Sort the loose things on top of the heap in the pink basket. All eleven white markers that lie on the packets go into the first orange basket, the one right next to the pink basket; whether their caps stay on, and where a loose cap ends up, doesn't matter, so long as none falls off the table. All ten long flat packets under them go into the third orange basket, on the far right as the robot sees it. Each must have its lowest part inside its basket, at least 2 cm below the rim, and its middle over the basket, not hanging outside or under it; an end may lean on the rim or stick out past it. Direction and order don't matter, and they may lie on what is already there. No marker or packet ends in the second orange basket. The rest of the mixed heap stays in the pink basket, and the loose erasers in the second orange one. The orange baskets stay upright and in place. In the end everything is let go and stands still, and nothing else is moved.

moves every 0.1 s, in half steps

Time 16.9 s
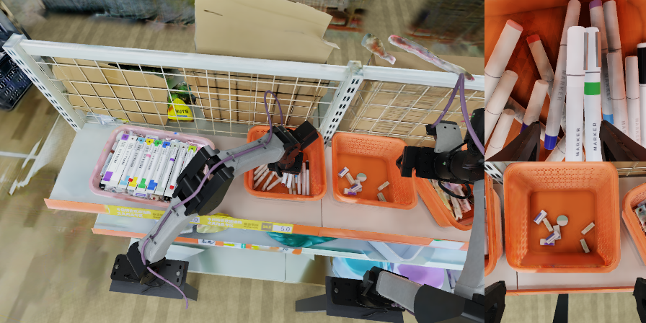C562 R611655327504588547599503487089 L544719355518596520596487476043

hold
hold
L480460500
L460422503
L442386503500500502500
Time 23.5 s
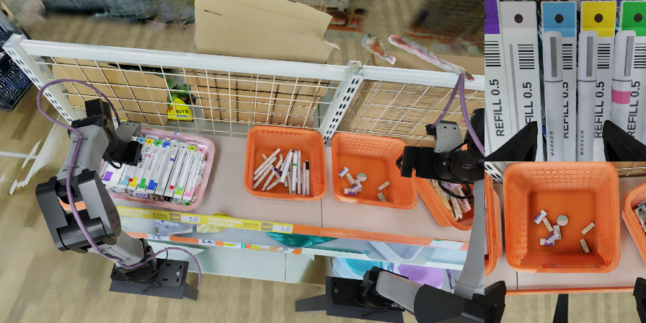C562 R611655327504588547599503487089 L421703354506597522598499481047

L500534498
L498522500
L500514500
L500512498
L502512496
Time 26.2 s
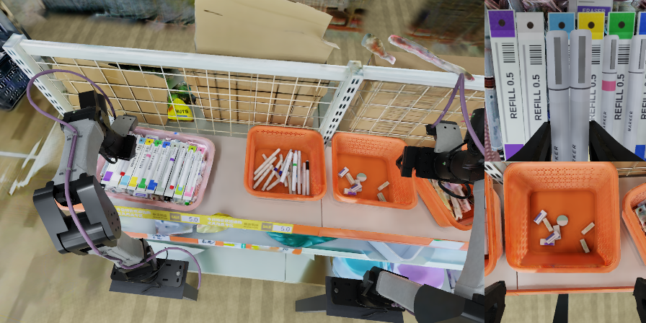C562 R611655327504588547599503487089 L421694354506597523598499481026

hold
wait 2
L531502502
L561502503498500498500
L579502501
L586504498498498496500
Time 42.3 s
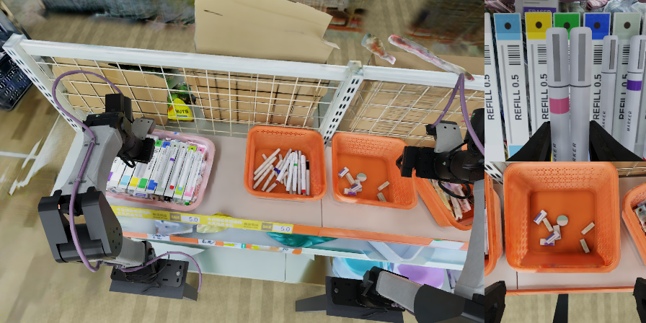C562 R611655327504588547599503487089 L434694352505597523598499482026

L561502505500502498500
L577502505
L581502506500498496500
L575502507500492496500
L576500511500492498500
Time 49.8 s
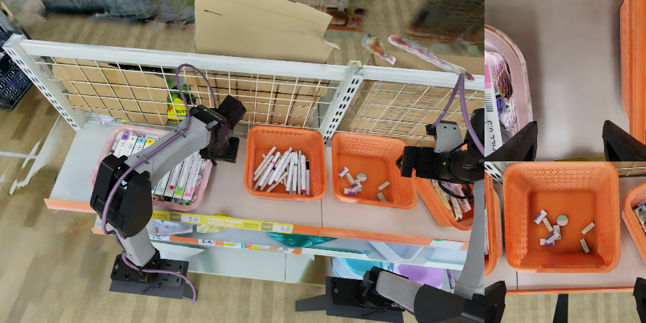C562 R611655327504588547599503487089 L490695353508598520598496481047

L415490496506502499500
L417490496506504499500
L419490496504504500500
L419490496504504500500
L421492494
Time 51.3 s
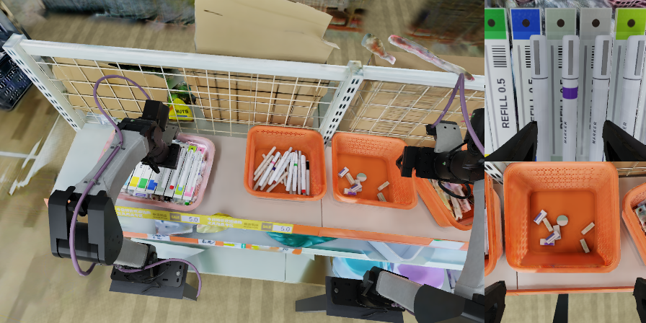C562 R611655327504588547599503487089 L450698349503598521599501483047

L488498501505504495500
L488498501503504496500
L488498501503502496500
L490500501503502496500
L496500500503502496500
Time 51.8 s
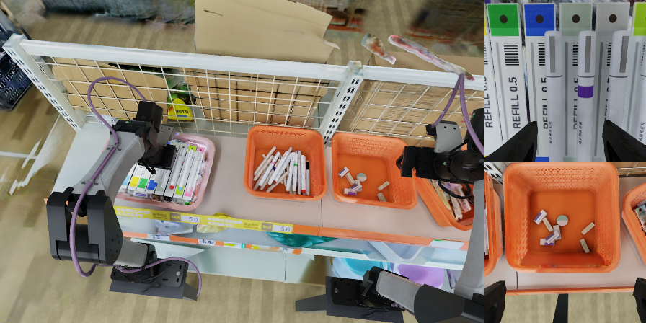C562 R611655327504588547599503487089 L446699349502598521598501482047

L500496502503502496500
L502494504505502495500
L502492504505500493500
L502492502503500494500
L502492502503500496500
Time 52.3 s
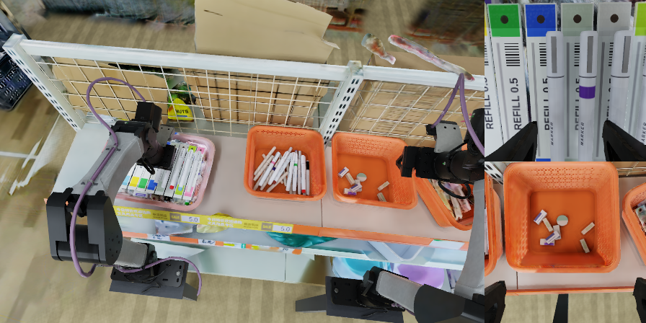C562 R611655327504588547599503487089 L446699349503598522598501482047

L504494502
L504496502
hold
hold
hold
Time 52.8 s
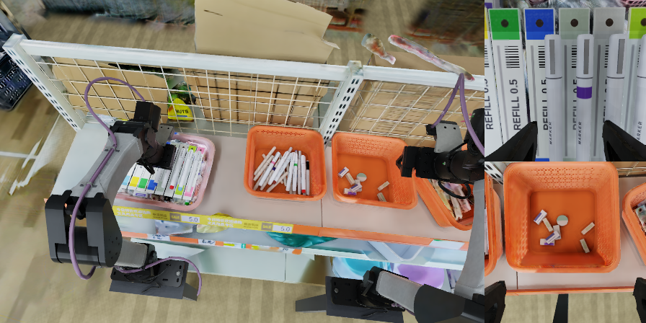C562 R611655327504588547599503487089 L447698350505597523598500482047

hold
L500522498
L500542496
L500546496
L500536504
L502520514
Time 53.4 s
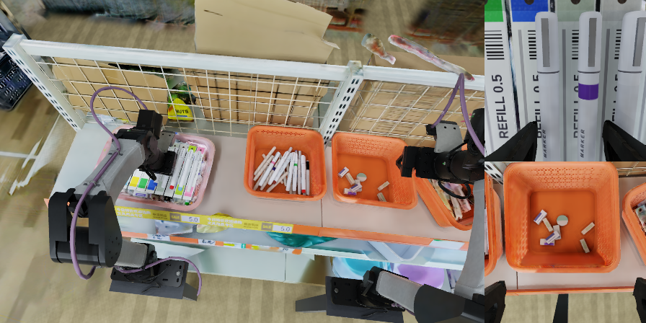C562 R611655327504588547599503487089 L447705348505597522598500482047

L501514512
L501510508
L500510504
L500508502
L500508500
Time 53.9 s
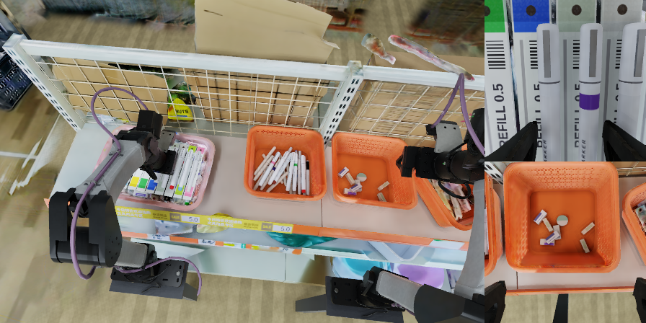C562 R611655327504588547599503487089 L447705349505597524598500482047

L500508500
L500506500
L500506500498500500473
L500504500498500500473
L500504496496500500485
L499504494496500500495
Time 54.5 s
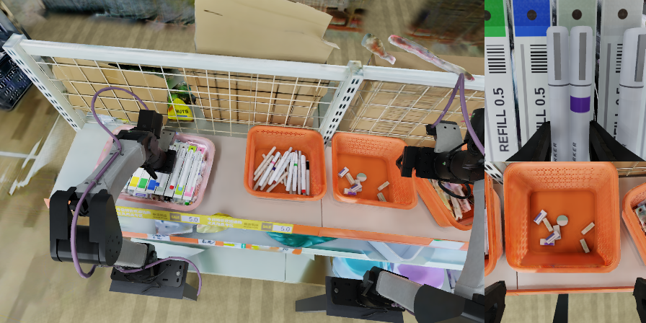C562 R611655327504588547599503487089 L447706350505597525598500482026

L499504494496500500495
L499504494496500500495
L499480494496500500505
L499456494
L499434494
L500414498
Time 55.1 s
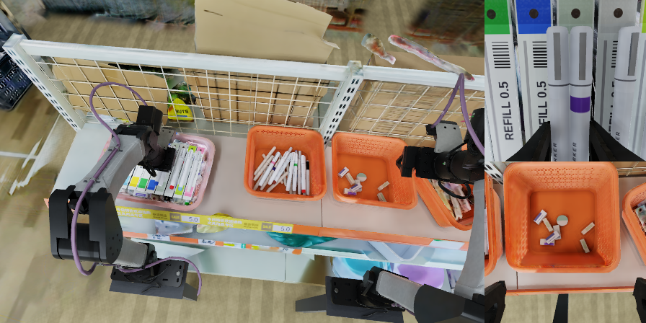C562 R611655327504588547599503487089 L447702350504598521598500482026

L500430498
L499454494
L499472490
L498474496
L498472502508500499500
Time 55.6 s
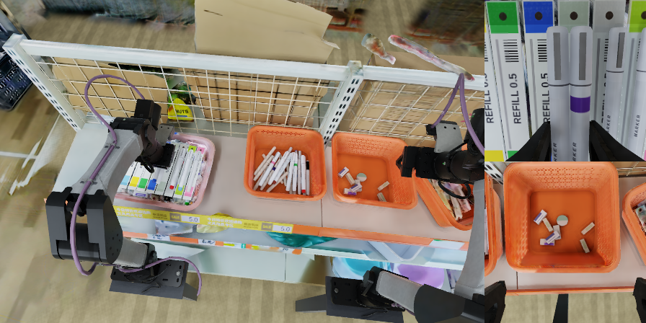C562 R611655327504588547599503487089 L447698349504598519598499482026

L500472504510500499500
L501472506510500499500
L501476506510500499500
L501486506
hold
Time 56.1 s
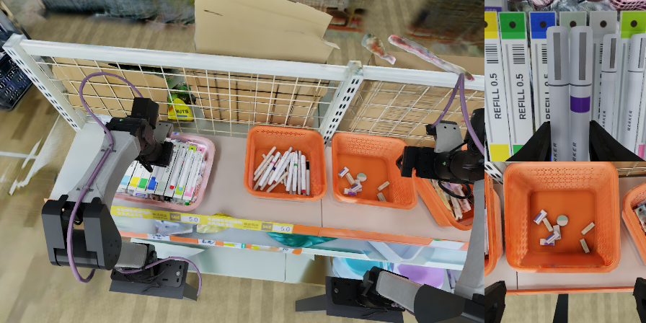C562 R611655327504588547599503487089 L447694349505597523598500482026

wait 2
L531502504500502498500
L559500507
L578502509498500496500
L584504510498498496500
L580510508496492497500
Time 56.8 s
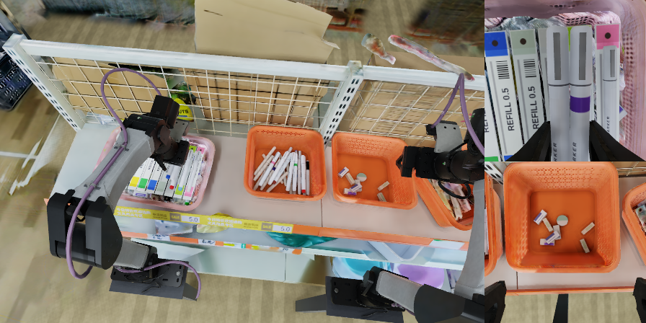C562 R611655327504588547599503487089 L460693350509597523597497476026

L580512508496492497500
L580510512496490498500
L580510514498490498500
L578508515498490500500
L578510513498490500500
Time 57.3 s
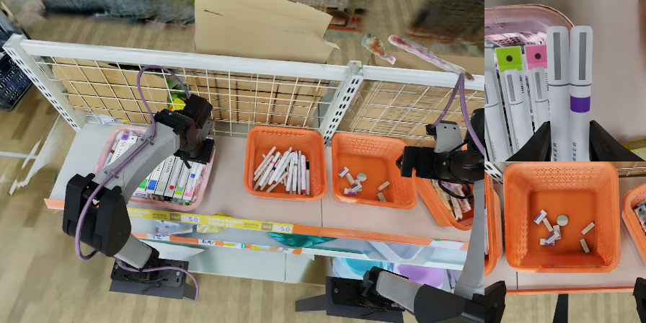C562 R611655327504588547599503487089 L478693351513597521596493475026

L578510515498490500500
L578512513498490500500
L578512513498490500500
L578512511498492500500
L576514511498492502500
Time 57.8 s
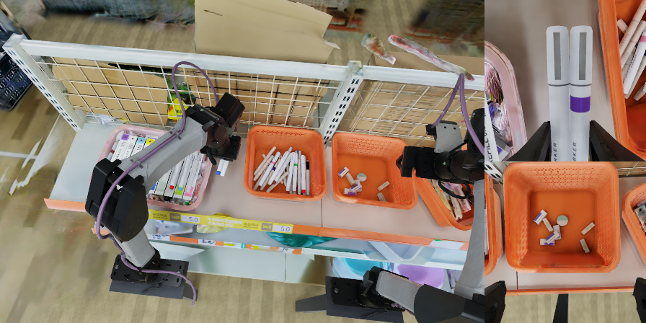C562 R611655327504588547599503487089 L497692353517596521596489474026

L576516509496492502500
L578516509496492502500
L576518509497492504500
L576518509497492504500
L575520507497494504500
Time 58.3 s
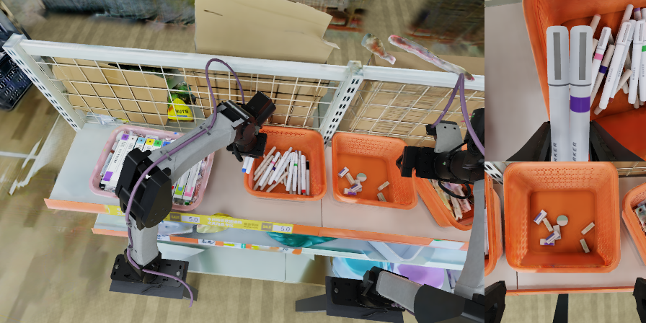C562 R611655327504588547599503487089 L516691355520596521595486473026

L573520507497494504500
L571526505497494504500
L571530505497494504500
L567546504495494507500
L565560502495494509500
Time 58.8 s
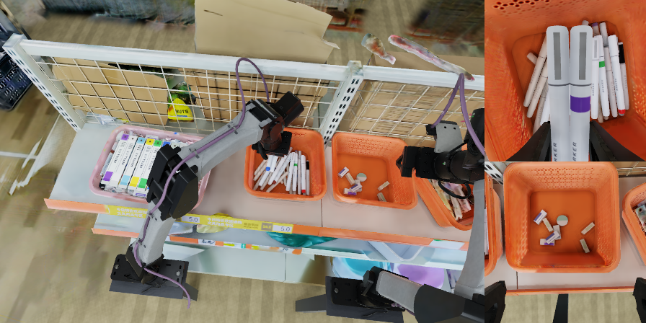C562 R611655327504588547599503487089 L533693356523595520594483472026

L554582499495494509500
L544594497497492510500
L536592500499492508500
L527572509503492506500
L526562511504494503500
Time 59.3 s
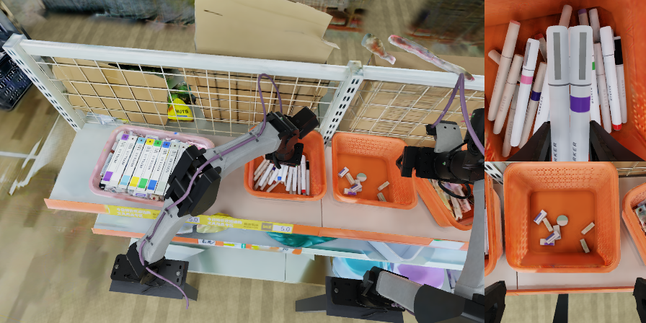C562 R611655327504588546599503487089 L542705354520596517595485473026

L522556511504494503500
L521556509504494503500
L519556508503494506500
L517550506502494504500
L515544508504496503500
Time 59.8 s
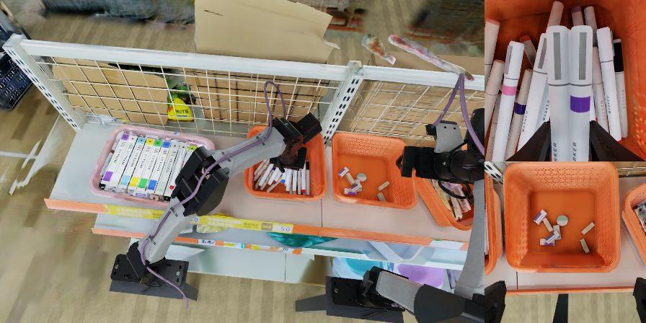C562 R611655327504588546599503487089 L545711354520596517595485474026

L511538509504496503500
L509540507505496505500
L509546507503494506500
L509544505503494506500
L507536507503496506500
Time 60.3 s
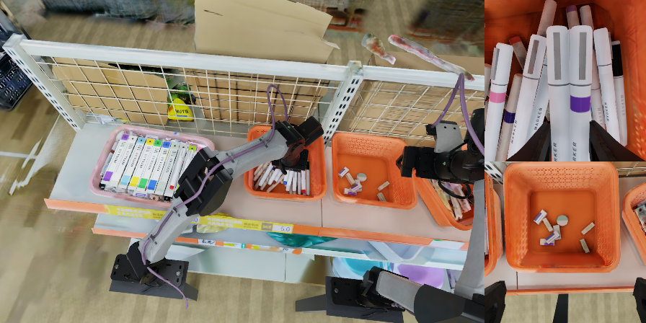C562 R611655327504588546599503487089 L547714354520596518595485474026

L503528508502496504500
L501524508504496503500
L499526506503496506500
L497526506503496506500
L496526502501496506500
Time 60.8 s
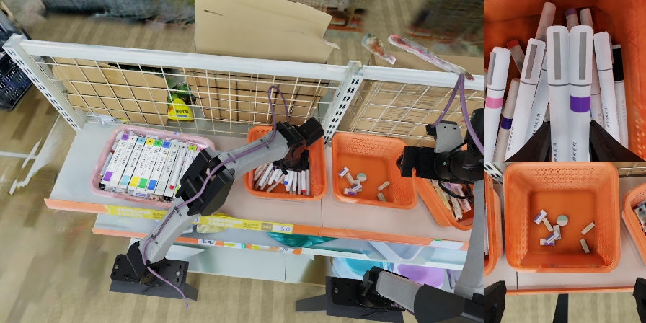C562 R611655327504588546599503487089 L548716355520596519596485474026

L498520502
L498510500
hold
hold
hold
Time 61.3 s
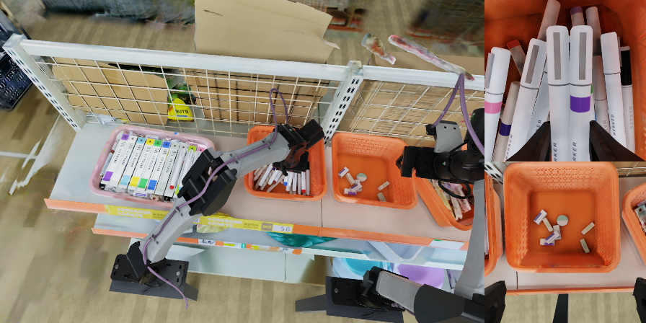C562 R611655327504588546599503487089 L547717355518596519596487475026

hold
hold
L498498498500500500518
L498500498500500500518
L498500498500500500512
hold
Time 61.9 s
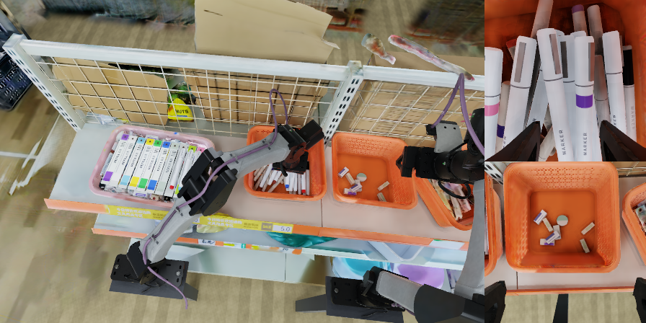C562 R611655327504588546599503487089 L547718355518596519596487475043

L500496500
L500494500
L480458500
L458422503500498502500
L438384504502498504500
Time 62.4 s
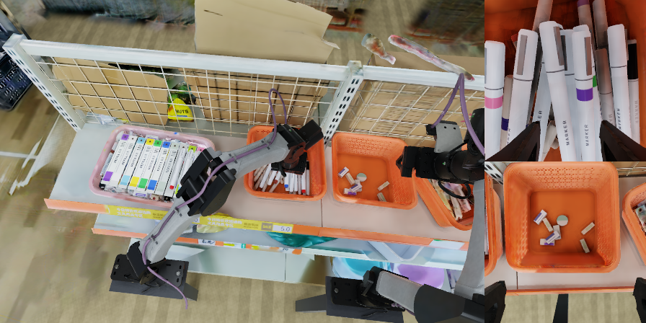C562 R611655327504588546599503487089 L545716354517597518596488476043

L426356505502498504500
L416368508504498503505
L414394504503500506505
L405436493501502508500
L397470484497502510500
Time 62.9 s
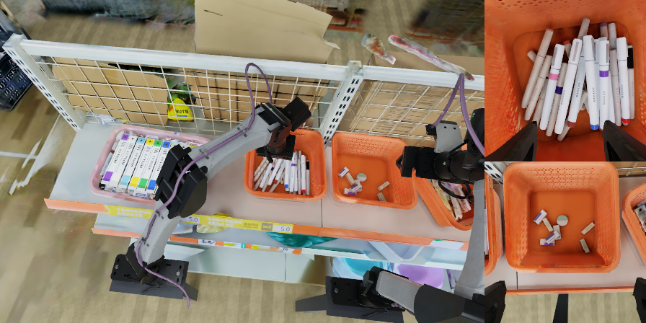C562 R611655327504588546599503487089 L531696355515597521597489478047

L395486483497502510500
L404484491501502506500
L411480497506502501500
L415480500508502499500
L415482500508504499500
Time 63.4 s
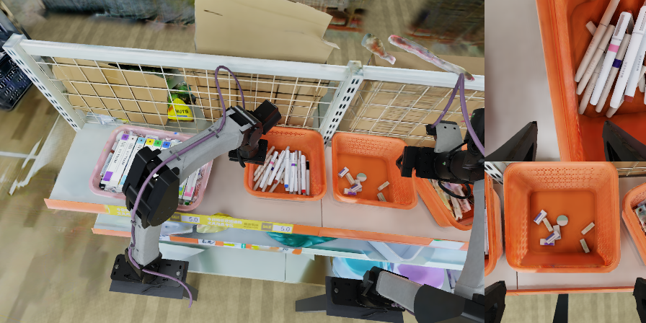C562 R611655327504588546599503487089 L511696351509598519598494481047

L416482502508504499500
L417484500506504501500
L417486498506504501500
L417488498506504501500
L415490496506504501500
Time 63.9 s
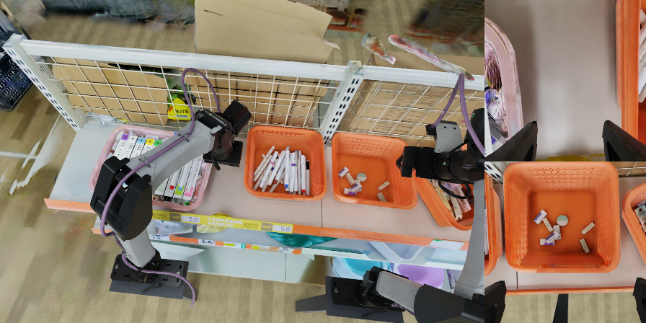C562 R611655327504588546599503487089 L493696350507598520598497482047

L413488496504504502500
L415488496504506502500
L417490494504506502500
L418496492504506502500
L426498491504506500500
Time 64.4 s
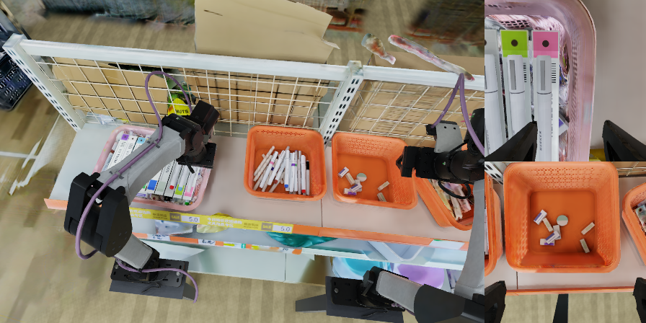C562 R611655327504588546599503487089 L474696348504598522599500485047

L439498493502508500500
L451496496502508498500
L472494499502510498500
L479500496502508496500
L484502498502508496500
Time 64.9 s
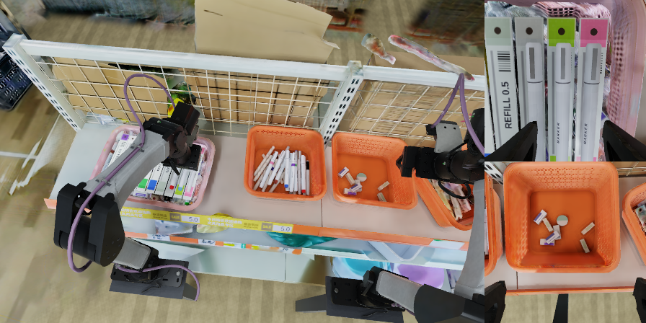C562 R611655327504588546599503487089 L464697348502597522599502484047

L483506496502506496500
L486502500502506496500
L490502499503506494500
L490500501503506494500
L490500499503504494500
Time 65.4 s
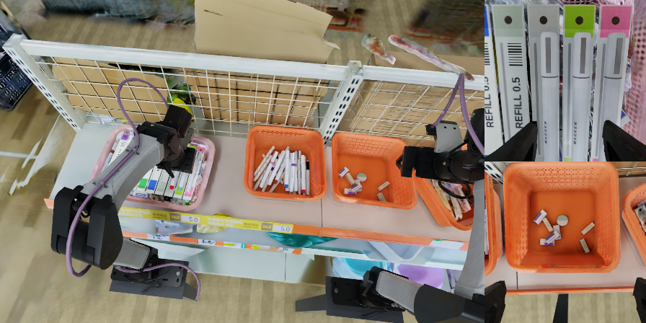C562 R611655327504588546599503487089 L460699347502598522599502484047

L492498501503504496500
L496496502503504496500
L500494502502506496500
L502494502501504494500
L504494502501504494500
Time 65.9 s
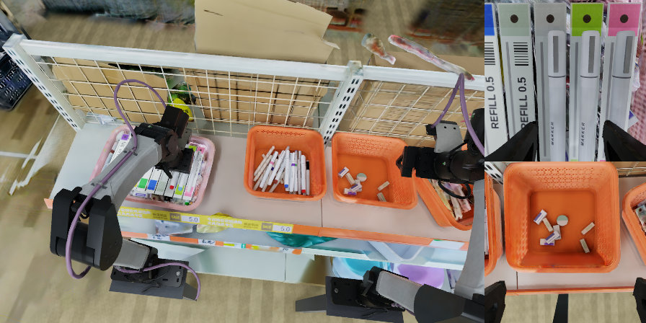C562 R611655327504588546599503487089 L459699347502597522599502483047

L504494502501504494500
L504494502502504496500
L504494502
L504494500
L502496500
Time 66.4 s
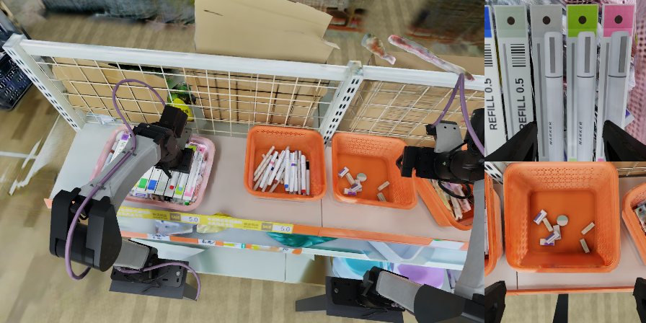C562 R611655327504588546599503487089 L459699347504597523598500481047

hold
hold
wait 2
L498520502
L498540502
L498546500
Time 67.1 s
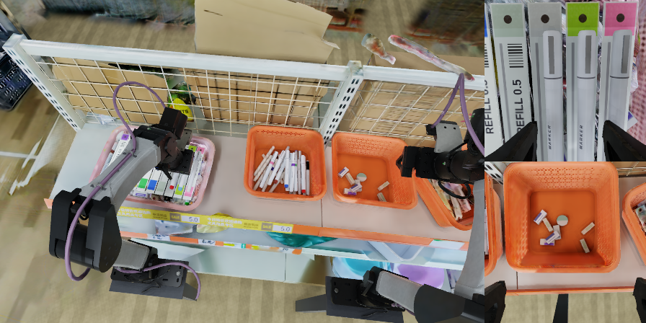C562 R611655327504588546599503487089 L459701347504597523598500481047

L500542502
L501528508
L501522508
L500518504
L500518500
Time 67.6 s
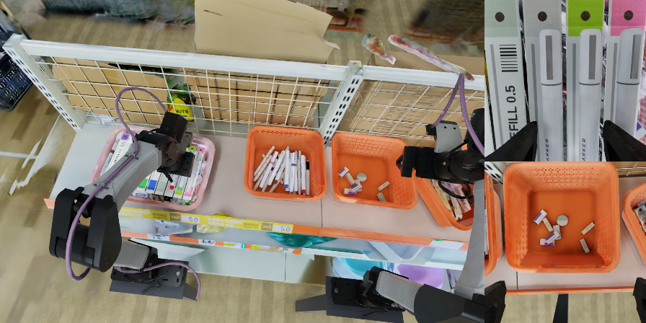C562 R611655327504588546599503487089 L459704347505597525598500481047

L500518498
L500516496
L500516496
L500512496
L500506498498500500473
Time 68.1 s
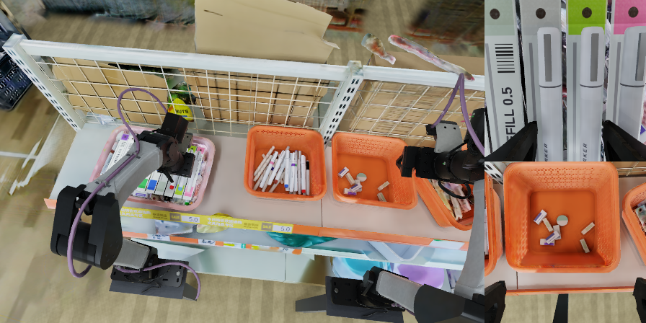C562 R611655327504588546599503487089 L459706348505597524598500481042

L500504498498500500473
L500504496498500500485
L500504496496500500495
L500504496496500500495
L500504496498500500495
L500480496498500500505
L500456496
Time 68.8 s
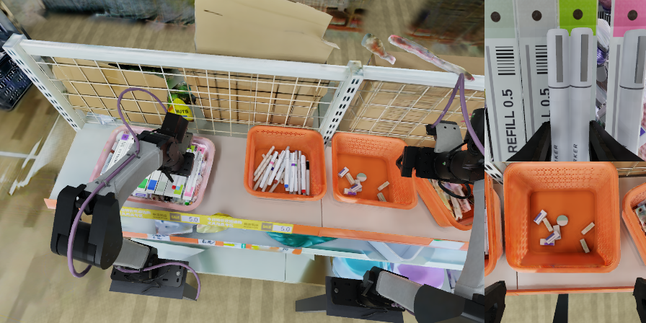C562 R611655327504588546599503487089 L459705347505597523598500481026

L500432496
L500412502
L500428504
L500450498
L499470494
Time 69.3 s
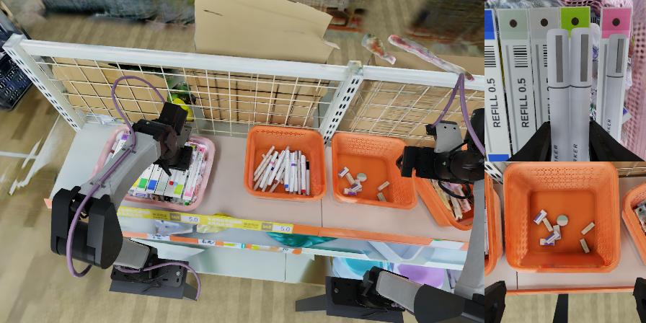C562 R611655327504588546599503487089 L459698347504598520598500481026

L500472498
L500472504508500497500
L503470508508500497500
L503472510510500497500
L501476510508500497500
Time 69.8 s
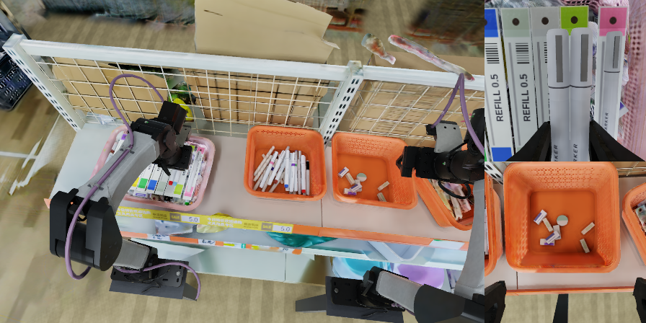C562 R611655327504588546599503487089 L459695347504598522598500481026

L500488504
L500496502
hold
hold
L531502504
L560500509500502498500
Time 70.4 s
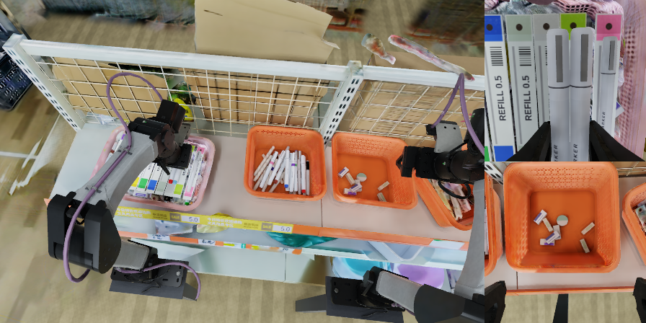C562 R611655327504588546599503487089 L461693347506597523598499481026

L576502513
L584510514496500497500
L582514514496494497500
L582512514496494497500
L586510514498494496500
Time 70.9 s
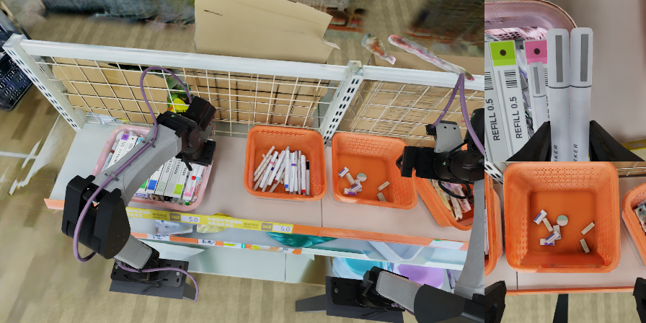C562 R611655327504588546599503487089 L479693350510597522597495476026

L587510516498494496500
L584512514498494496500
L584514514498494496500
L586514514496494498500
L586514514496494498500
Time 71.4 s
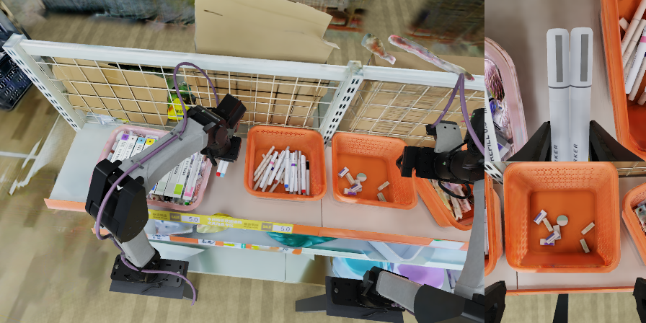C562 R611655327504588546599503487089 L497692353515596522596491475026

L586514514496494498500
L582518508496494498500
L580518508496494500500
L582522508494496501500
L584526508494496501500
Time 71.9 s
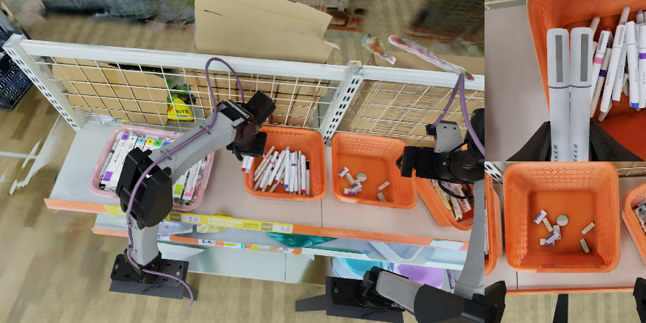C562 R611655327504588546599503487089 L515691356519596522596487474026

L581528506494496501500
L577544501494496501500
L572556497494496503500
L564578494495496505500
L558588497497496504500
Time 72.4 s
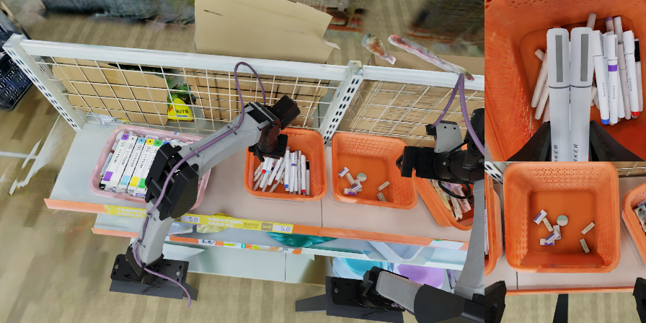C562 R611655327504588546599503487089 L530698356520596519595486473026

L550588500498496502500
L539568505
L535560508502494500500
L531556504502494502500
L529558503
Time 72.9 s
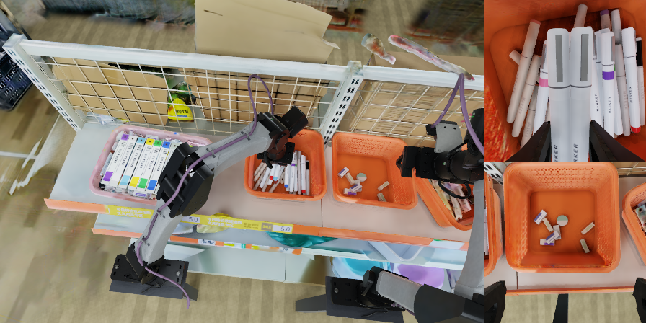C562 R611655327504588546599503487089 L536707355520596518595485474026

L526554501
L523546505
L521540508504496502500
L519538508504496502500
L517540506504496503500
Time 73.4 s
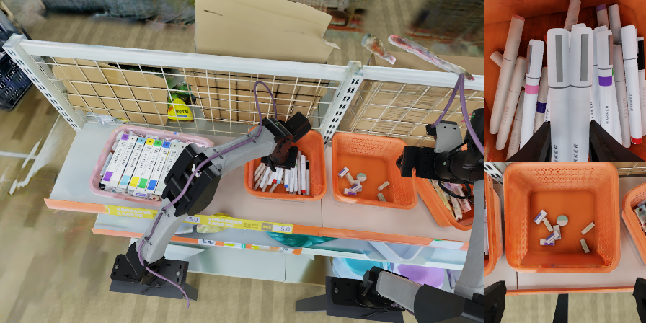C562 R611655327504588546599503487089 L539711355520596518595485474026

L517540504502496504500
L514538502
L512534503
L508530503
L506526503
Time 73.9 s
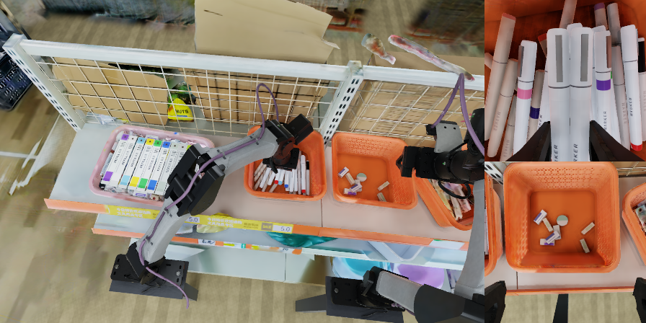C562 R611655327504588546599503487089 L540713355520596518595485474026

L506526503
L506526503
L504524502
L502514502
L500504502
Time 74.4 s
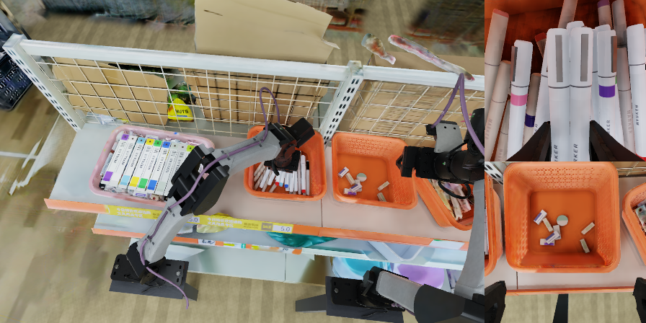C562 R611655327504588546599503487089 L541717355518597519596487475026

hold
hold
hold
hold
L498500498500500500518
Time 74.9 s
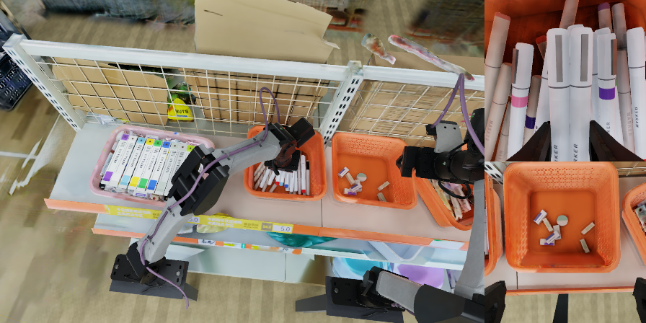C562 R611655327504588546599503487089 L541717356518596519596487475029

L498500498500500500518
L498500498500500500512
hold
L496500497
L496502497
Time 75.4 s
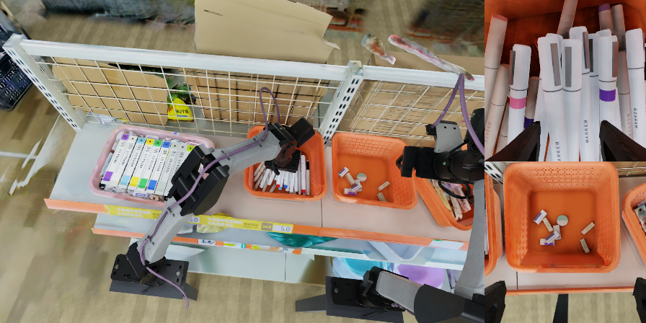C562 R611655327504588546599503487089 L541717356518596520596487475043

L476466499
L456426501500498504500
L438388502503498506500
L424358505503498506500
L416368506504498503479
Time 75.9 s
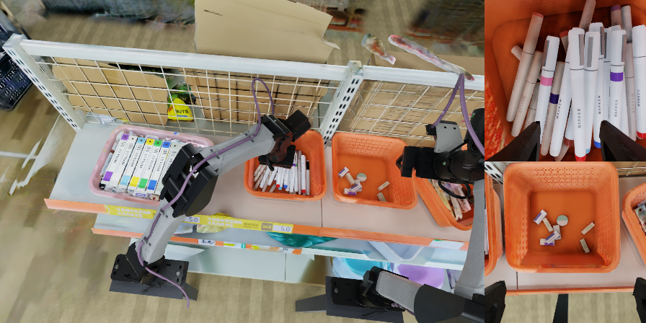C562 R611655327504588546599503487089 L534705356516597520597489477038

L413392500503500506479
L404436486501500508488
L398470476497502510500
L398486476497502510500
L405484483501502508500
